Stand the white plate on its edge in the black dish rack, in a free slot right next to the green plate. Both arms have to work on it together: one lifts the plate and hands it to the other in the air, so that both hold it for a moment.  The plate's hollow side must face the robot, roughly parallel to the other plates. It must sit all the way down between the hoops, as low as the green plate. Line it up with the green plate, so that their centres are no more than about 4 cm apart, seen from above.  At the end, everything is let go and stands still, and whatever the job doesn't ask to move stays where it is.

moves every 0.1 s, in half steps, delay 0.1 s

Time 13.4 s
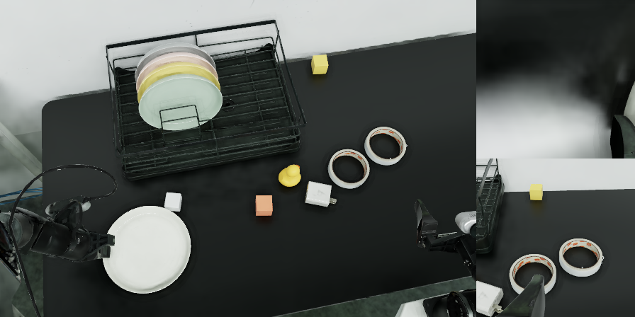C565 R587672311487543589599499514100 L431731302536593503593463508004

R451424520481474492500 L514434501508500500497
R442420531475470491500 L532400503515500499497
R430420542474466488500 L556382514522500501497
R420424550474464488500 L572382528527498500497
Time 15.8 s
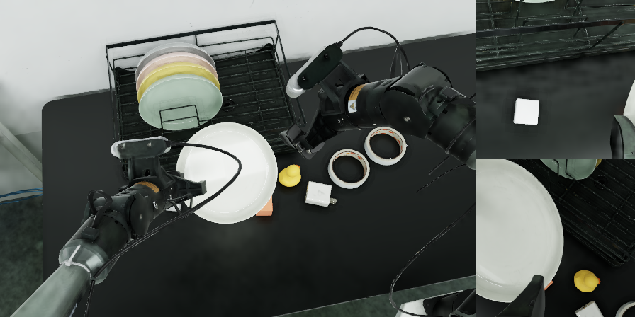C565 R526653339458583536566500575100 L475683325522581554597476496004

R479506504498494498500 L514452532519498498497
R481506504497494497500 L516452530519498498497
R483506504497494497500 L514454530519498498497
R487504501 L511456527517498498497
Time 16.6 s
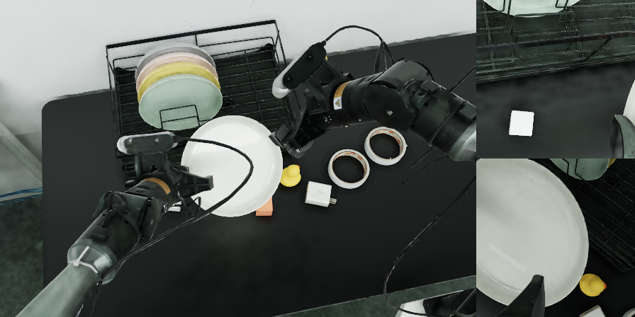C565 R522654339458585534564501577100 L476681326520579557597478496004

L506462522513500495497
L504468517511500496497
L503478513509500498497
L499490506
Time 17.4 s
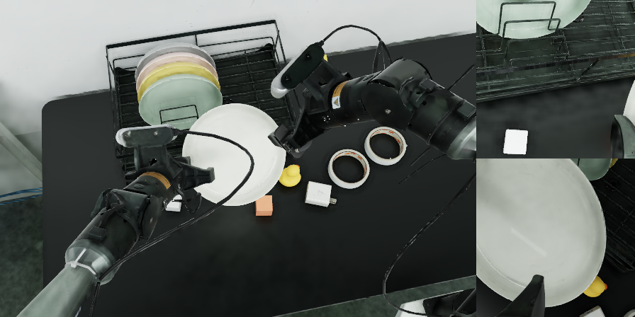C565 R522654339458585533563501578100 L477676329522575562597476494004

R488524510500500500460
R476544515500500500460
R471552520502500500460
R478538516502502502460
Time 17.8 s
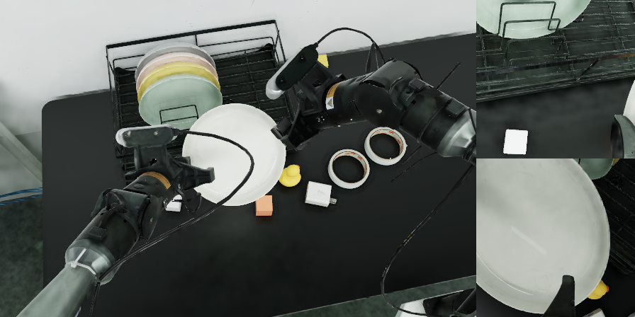C565 R519659341459585532563501578053 L477676329522575562597476494004

R485534513502502502473
R487530514502502502490
R485530513
R487528512
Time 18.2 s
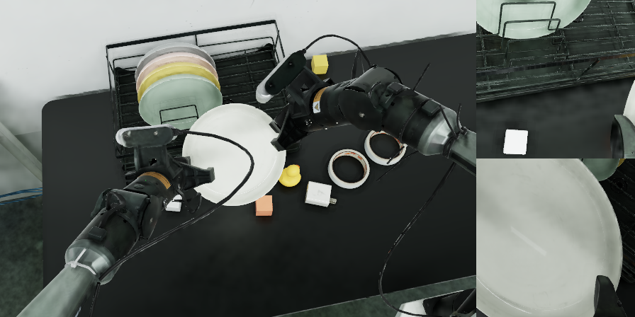C565 R517664343459585533563501578026 L477676329522575562597476494004

R488524508
R490520506
R490518506
R492518507
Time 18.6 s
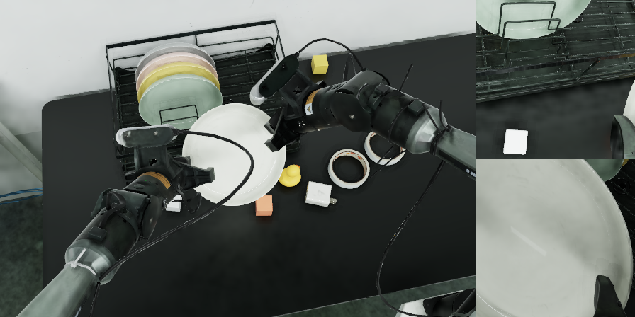C565 R515667344459585533563501578026 L477676329522575562597476494004

R492520507
R495514505
R498510502
R498506500
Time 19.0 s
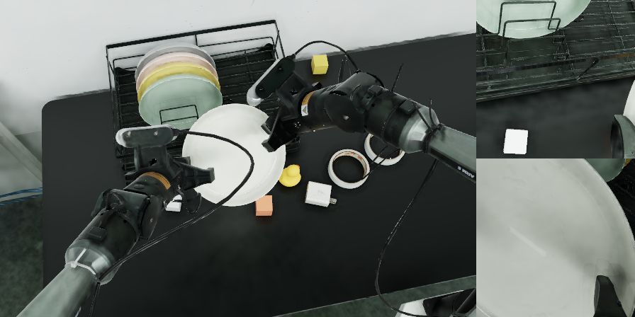C565 R514669345459585533563501578026 L477676329522575562597476494004

R500504500
hold
R500504500
hold
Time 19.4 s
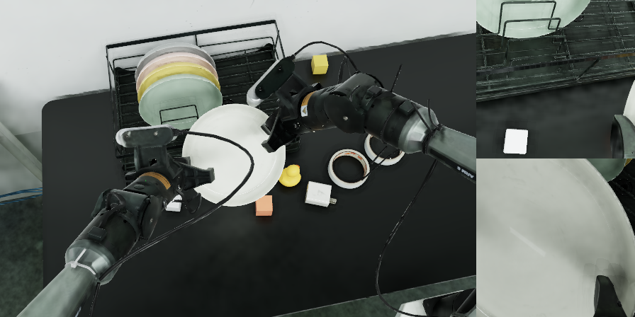C565 R514670345459585533563501578026 L477676329522575562597476494004

hold
hold
hold
hold
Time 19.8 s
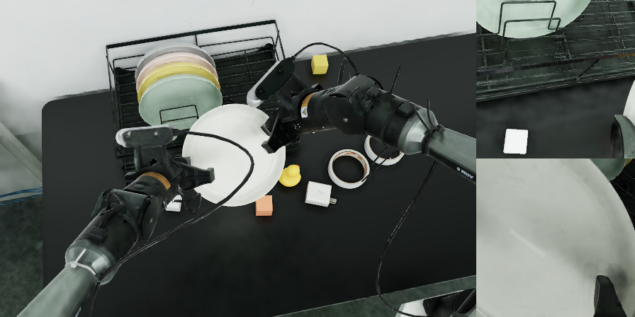C565 R514670345458585533563501578026 L477676329522575562597476494004

R500498500500500500474
R500498500500500500474
R500500500500500500489
hold
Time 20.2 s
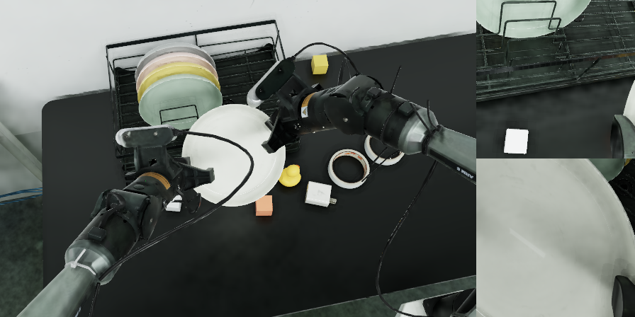C565 R514670345458585533563501578004 L477676329522575562597476494004

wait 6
L500500500500500500525
L500500500500500500525
L500500500498500500516
L500504498
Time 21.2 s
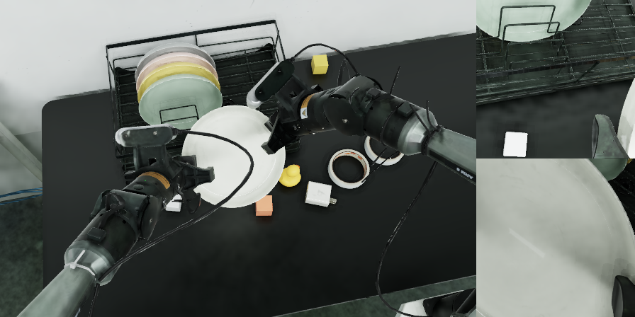C565 R514670345458585533563501578004 L477675330522574563597476494027

R501496504 L500506498
R501498504 L501506496
R500498502 L501506496
L494484478
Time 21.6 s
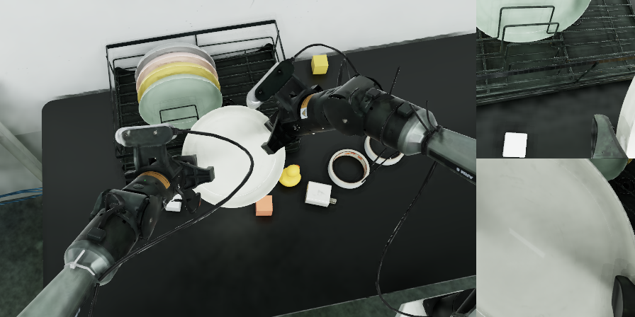C565 R514670345459585533563501578004 L478675330522575563597476494027

L486460460
L483450453
R483484513511496494496 L472442459511494496500
R468474526523494489496 L460440469522488494500
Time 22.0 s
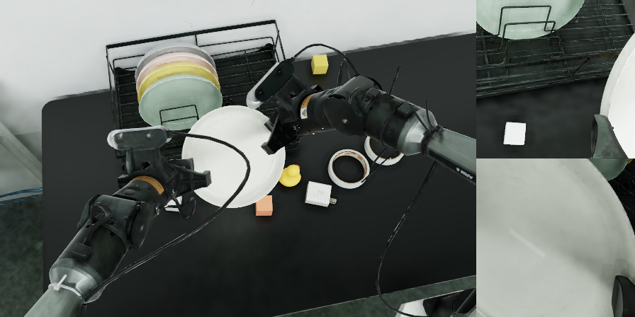C565 R514670345459585533562500578004 L476667324523573564597475494027

R467472528525494487496 L460454477521488496500
R466468534530494484496 L460450479526488495500
R463466537532492482496 L458442477532488493500
R470470533528494486496 L465450480528490494500
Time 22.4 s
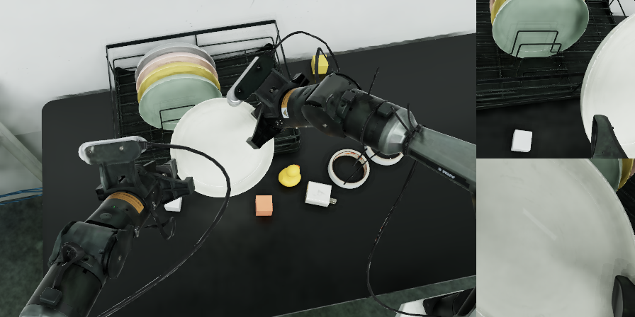C565 R507666350463582544558483580004 L469657320521563575596472497027

R466466534530494484496 L464448476530488492500
R461464537534492483496 L461444471532488493500
R470468533530494486496 L467456474528490494500
R466466536532492484496 L481474486517494498500
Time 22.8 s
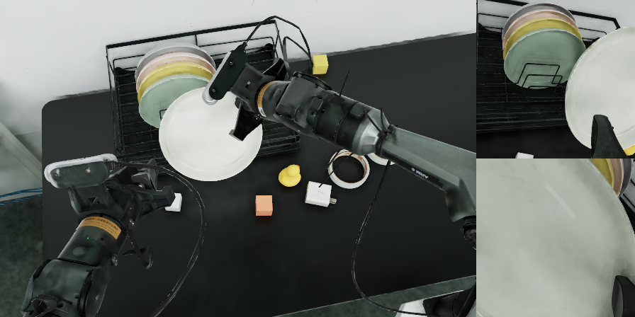C565 R500662355467577555551465579004 L464648316518548586595468498027

R461462541537492481496 L491492496508498500500
R453458547543490479496 L496500499
R449456548546490477496
R449458548546490477496
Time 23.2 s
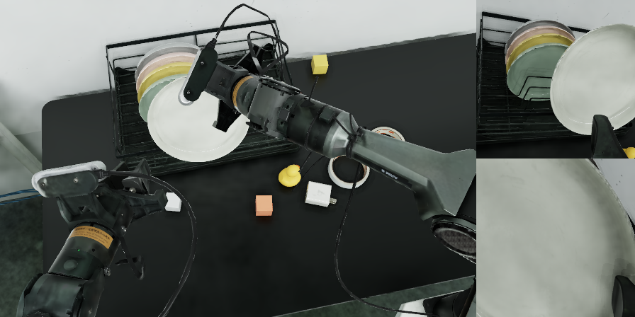C565 R491657361470567568541445573004 L463647315518546587595468498027

R449462548545490479496
R453470547545490479496
R458476544541492482496
R468480536534494485496
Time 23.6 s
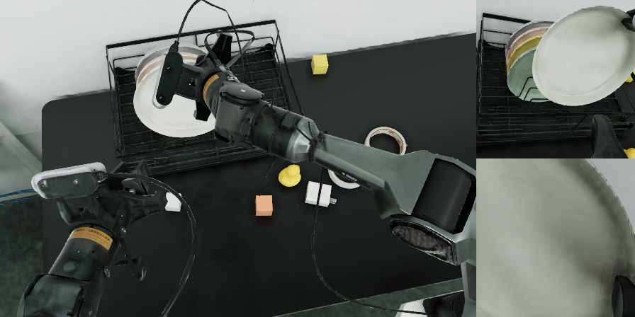C565 R482655368472554579528425561004 L463647315517545587595468498027

R476486527527496489496
R481490522524496493496
R484492519520498494496
R483490515517496496496
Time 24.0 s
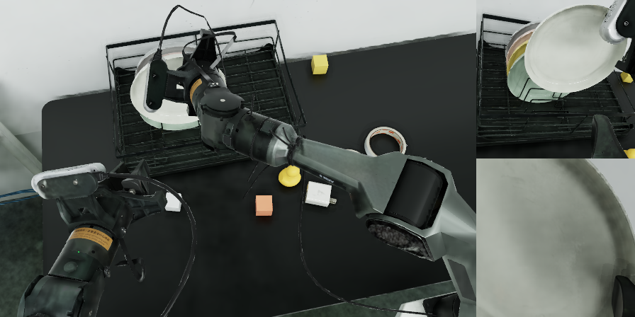C565 R479657371473548584521418554004 L463647315517545587595468498027

R483488513517496498496
R485486511516496499496
R485486511515496499496
R485488511515496499496
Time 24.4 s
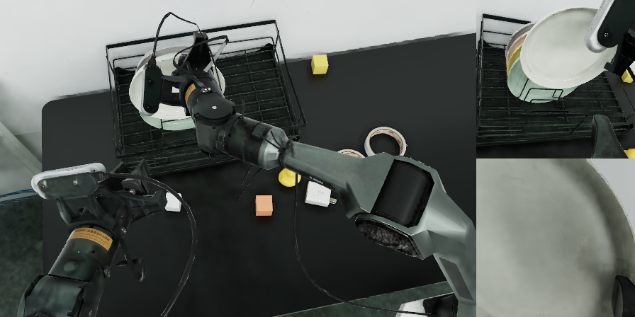C565 R477659373473543586518414548004 L463647315517545587595468498027

R490484508513498499496
R492482507510498500496
R495478503508500502496
R497476503505500503496
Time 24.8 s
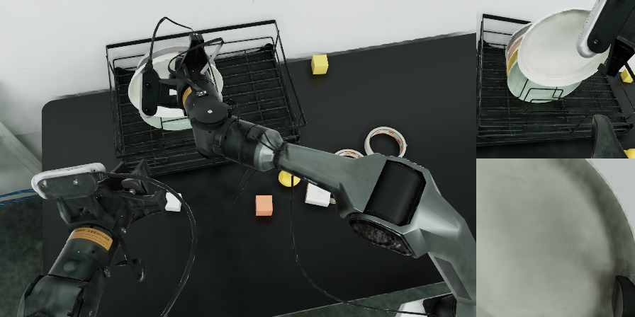C565 R476660374473541587516413546004 L463647315517545587595468498027

R500476502505500503496
R500478502506500501496
R500482502
R500484502
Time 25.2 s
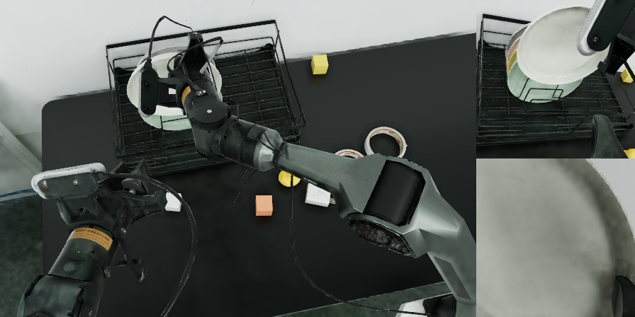C565 R475659374472540587516412545004 L463647315517545587595468498027

R502488500
R502494500
R502496500
R502496500
